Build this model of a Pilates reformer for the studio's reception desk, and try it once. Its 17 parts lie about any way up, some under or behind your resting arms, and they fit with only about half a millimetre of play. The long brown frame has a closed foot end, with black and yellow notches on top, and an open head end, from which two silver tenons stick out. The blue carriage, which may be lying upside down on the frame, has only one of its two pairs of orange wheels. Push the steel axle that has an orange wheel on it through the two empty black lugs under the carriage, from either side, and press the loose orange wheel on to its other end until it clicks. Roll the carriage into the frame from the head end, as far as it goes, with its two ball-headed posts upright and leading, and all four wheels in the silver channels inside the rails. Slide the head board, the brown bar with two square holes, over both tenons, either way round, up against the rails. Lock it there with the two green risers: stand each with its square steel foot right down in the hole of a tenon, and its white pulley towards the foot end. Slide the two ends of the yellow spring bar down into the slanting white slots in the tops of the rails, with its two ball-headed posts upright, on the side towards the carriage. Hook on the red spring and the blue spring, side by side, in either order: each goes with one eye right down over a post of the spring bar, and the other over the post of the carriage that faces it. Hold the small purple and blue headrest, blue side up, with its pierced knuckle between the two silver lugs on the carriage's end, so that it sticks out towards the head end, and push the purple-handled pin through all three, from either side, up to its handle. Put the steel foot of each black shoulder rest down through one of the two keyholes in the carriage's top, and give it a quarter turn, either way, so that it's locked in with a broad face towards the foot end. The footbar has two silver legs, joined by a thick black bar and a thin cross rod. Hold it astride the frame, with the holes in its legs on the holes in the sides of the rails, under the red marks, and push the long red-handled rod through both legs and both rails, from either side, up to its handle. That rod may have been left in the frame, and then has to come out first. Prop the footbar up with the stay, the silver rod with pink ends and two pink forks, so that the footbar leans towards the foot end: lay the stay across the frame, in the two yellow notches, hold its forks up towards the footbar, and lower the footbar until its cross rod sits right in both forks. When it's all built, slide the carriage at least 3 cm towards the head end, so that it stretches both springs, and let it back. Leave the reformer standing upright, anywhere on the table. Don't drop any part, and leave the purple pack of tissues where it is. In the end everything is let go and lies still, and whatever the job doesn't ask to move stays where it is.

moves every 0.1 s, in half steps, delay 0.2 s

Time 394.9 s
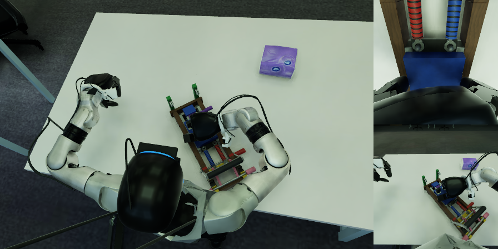C562 R482711346484595526411497455073e532677308 L419691375532595500522493597023e391667311

R500502502
R498502502
R499502504
R497502505
R495502507
R494502509
R494502511
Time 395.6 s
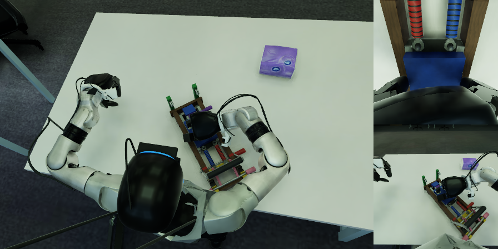C562 R482711347484595526411497455073e531677309 L419691375532595500522493597023e391667311

R494502511
R492502514
R492504514
R493502516
R491502516
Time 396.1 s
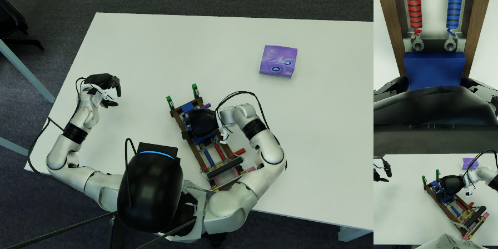C562 R481711350484595526411497455073e529677311 L419691375532595500522493597023e391667311

R491502518
R494502513
R494504511
R492504514
R494502513
